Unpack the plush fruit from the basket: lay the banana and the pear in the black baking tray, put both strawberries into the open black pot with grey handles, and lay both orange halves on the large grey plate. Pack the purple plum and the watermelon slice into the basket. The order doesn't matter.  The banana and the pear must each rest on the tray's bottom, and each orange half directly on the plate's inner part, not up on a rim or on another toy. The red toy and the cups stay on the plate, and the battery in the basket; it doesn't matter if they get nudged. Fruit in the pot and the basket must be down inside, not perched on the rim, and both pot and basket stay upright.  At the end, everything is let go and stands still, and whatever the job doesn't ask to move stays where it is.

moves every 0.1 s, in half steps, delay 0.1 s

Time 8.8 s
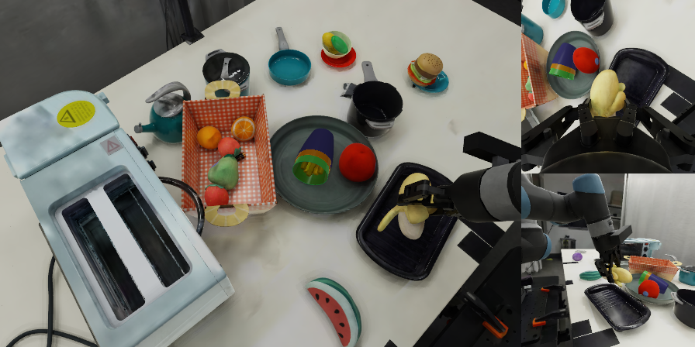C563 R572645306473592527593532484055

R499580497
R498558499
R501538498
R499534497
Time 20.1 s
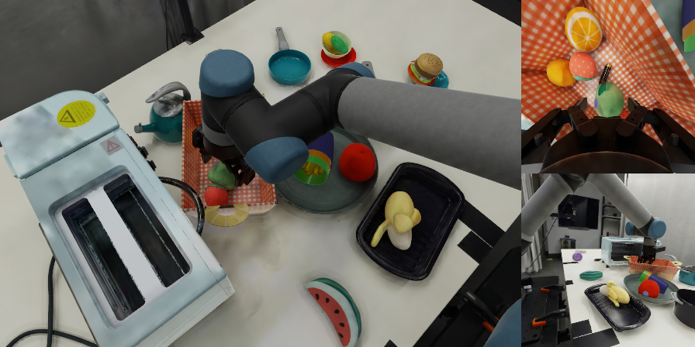C563 R480661332488599499580509441080

R501508496
R501508496
R501506498
R501506498
R501504498
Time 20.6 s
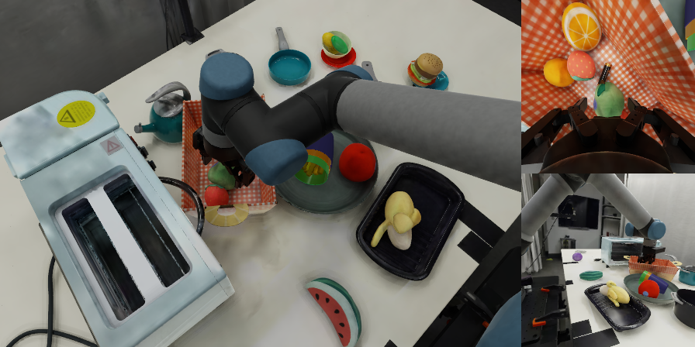C563 R480662332488599499580509441080

hold
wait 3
R500502500500502500460
R500500500500502500460
R500500500500502500460
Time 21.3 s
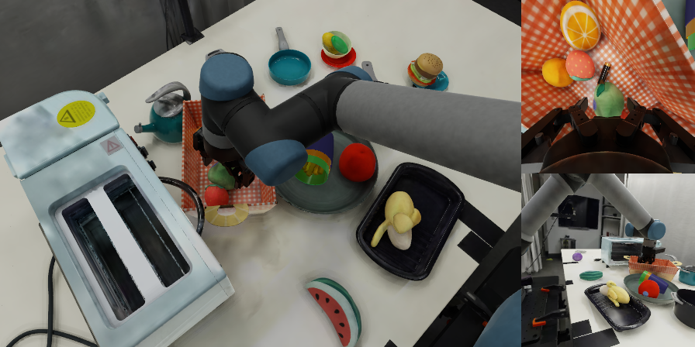C563 R480663332488599499580509440070

R500500500500500500460
R500500500500500500460
R500500500500500500460
R502490501500500500460
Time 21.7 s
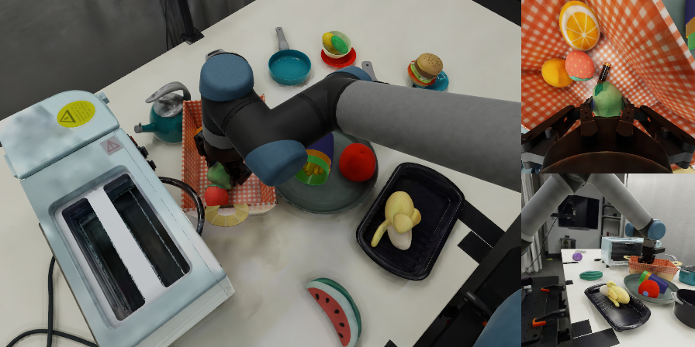C563 R480663332488599499579509440051

R504480499
R508448501
R509418503
R517394506
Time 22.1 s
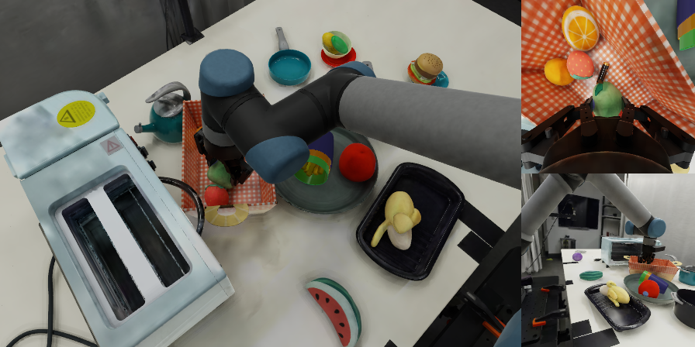C563 R481658331489599498580508440051

R521388505
R557400501501510503490
R588416497502518501490
R626442491502528501490
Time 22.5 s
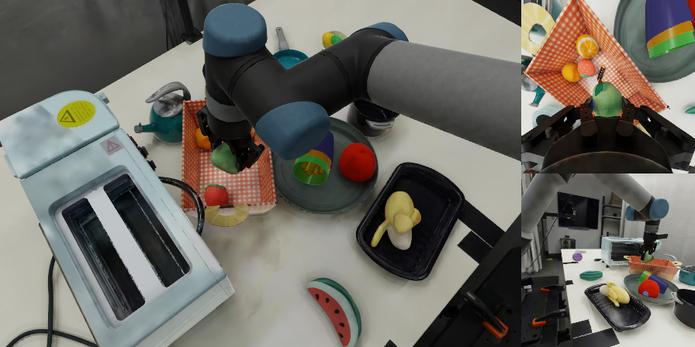C563 R488641330488599498578508438051

R640454487503532499490
R649470484502538501490
R647476486502542501490
R649488484500546500490
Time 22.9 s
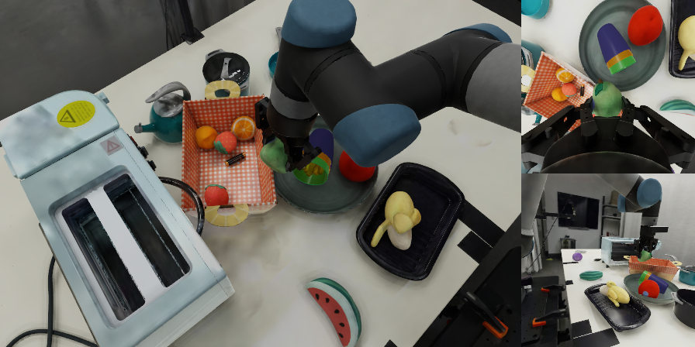C563 R513635327489599501563508423051

R649492484500548500490
R650500483502548501490
R649502484504548501490
R650508483502546501490
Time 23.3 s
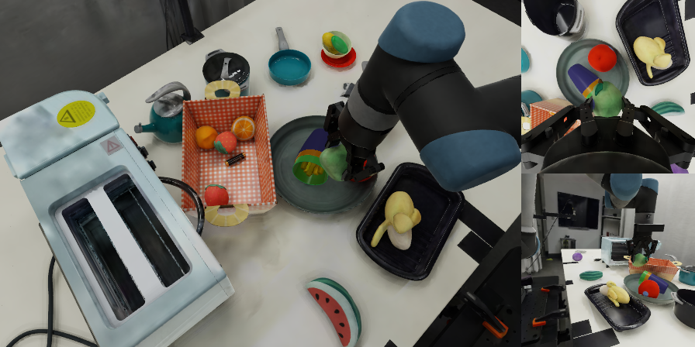C563 R540635323490599504538507408051

R649510484502546501490
R650516483502542501490
R648518482504540501490
R637518484502532501490
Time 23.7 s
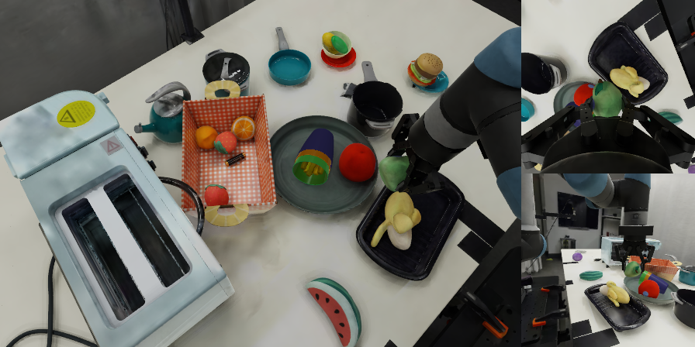C563 R567638320491599507511508401051

R624516486502526501490
R590512491502516501490
R564508493502512501490
R530500498
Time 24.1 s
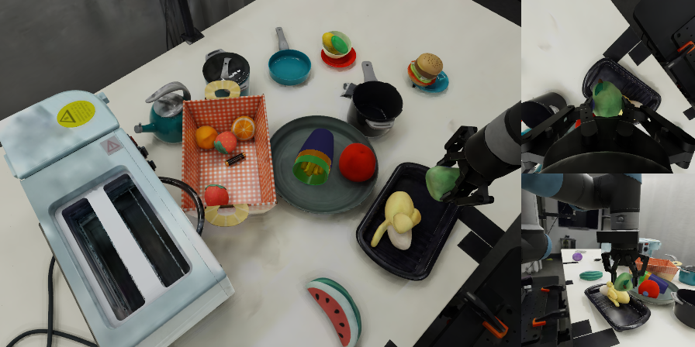C563 R588642317492599509496508400051

R513498500
R502496501
R502496501
R502496501
R502496501
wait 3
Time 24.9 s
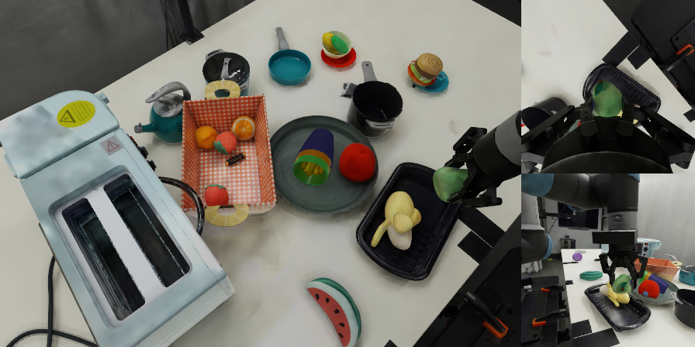C563 R590642317492599509494509401050

hold
R502520501
R502540501
R502572501
R501590503501498498490
R502582501
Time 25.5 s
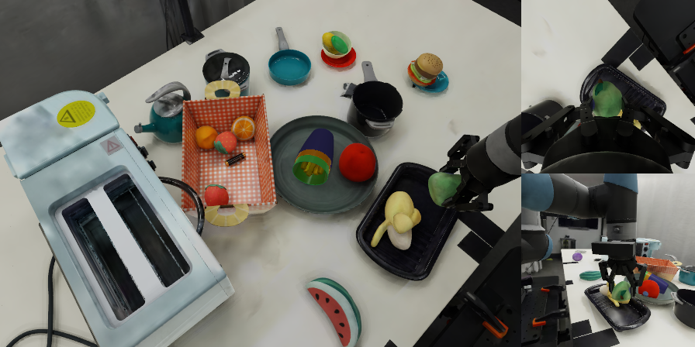C563 R590650317492599510494509401050

R502562501
R500542500
R500538500
R498522499
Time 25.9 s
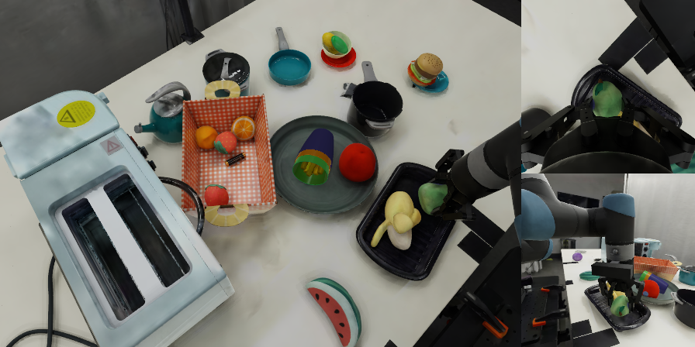C563 R591661317493599510495510401050

R499510497
hold
hold
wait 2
R500502500500500500522
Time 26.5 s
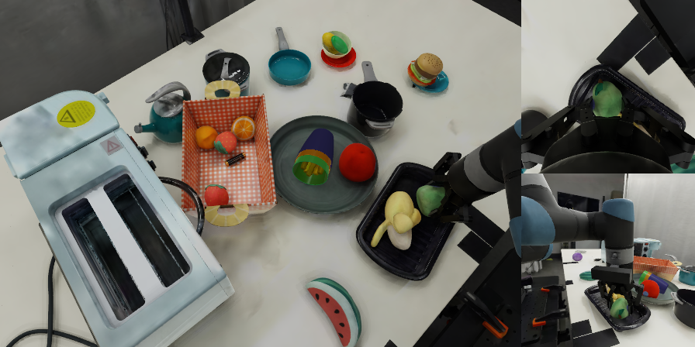C563 R591663317493599510495509401050

R500502500500498500522
R500502500500498500522
R500500500500498500514
hold
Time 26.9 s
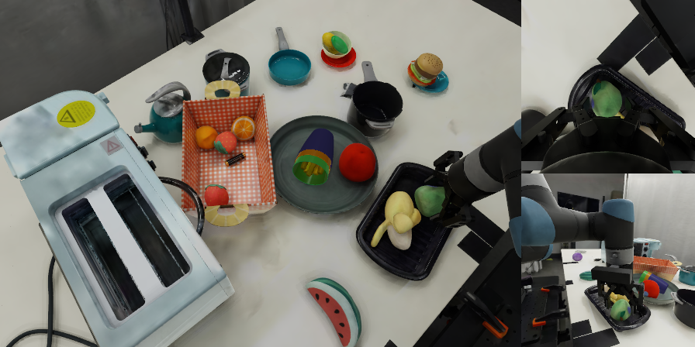C563 R591663317493599510496510401072

hold
hold
R500486500
R501472498499502502500
R499444497
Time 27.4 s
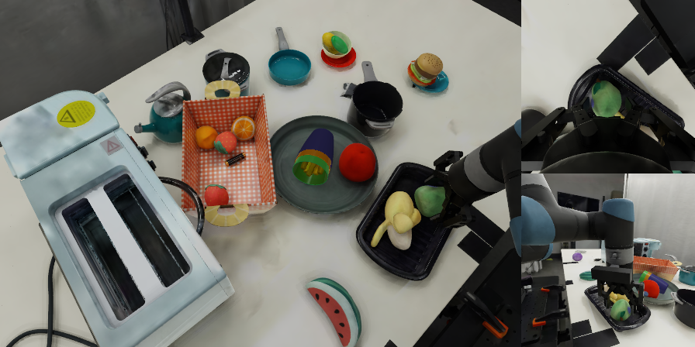C563 R591662317493599509496509401072

R494424498
R453416513503500499500
R413422525
R375436537505498498500
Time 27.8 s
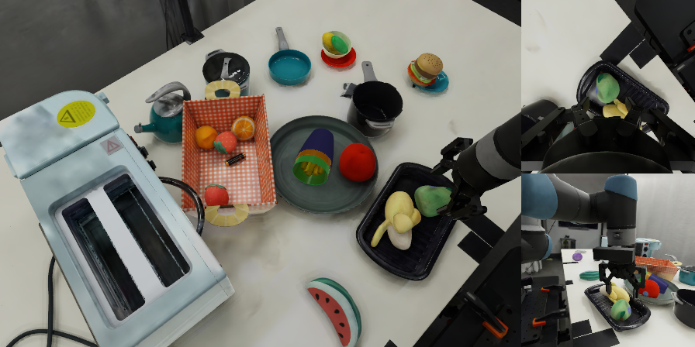C563 R586650317492599509495509401072

R363446539505498498500
R354460542506498496500
R352466542504498495500
R349474543504496495500
